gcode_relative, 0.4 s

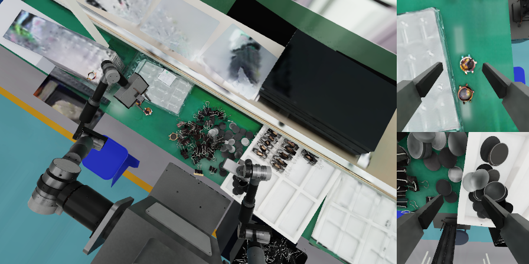R 357 -102 97, 0 0 -100, 7 -100 0, 56. L 404 464 86, -6 -40 -92, -99 11 2, 57. Camera 274 38 1190, 14 10 -99, 53 -85 -1

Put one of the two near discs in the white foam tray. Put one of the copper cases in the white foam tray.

T1 G91 G1 X-4.3 Y42.0 Z-33.2 A-0.3 B-0.2 C0.5 S55.1
T2 G91 G1 X-8.5 Y3.9 Z-20.5 A-1.5 B-1.5 C-7.9 S56.2
